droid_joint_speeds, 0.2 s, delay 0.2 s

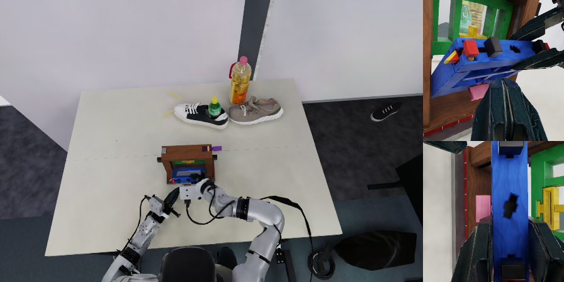R joints -85 -50 75 -18 36 47 7, 357 13 138, 61 50 -62, 71 1 70, 22. L joints -10 46 -32 -10 -50 -18 -10, 317 69 128, 78 -61 14, -63 -76 17, 0. Camera 36 -40 1035, 47 -3 -88, -5 -100 1

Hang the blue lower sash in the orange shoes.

[0.00, 0.00, 0.00, 0.00, 0.00, 0.00, 0.00, 1.00, -0.11, -0.12, -0.04, 0.09, 0.06, 0.02, 0.04, 1.00]
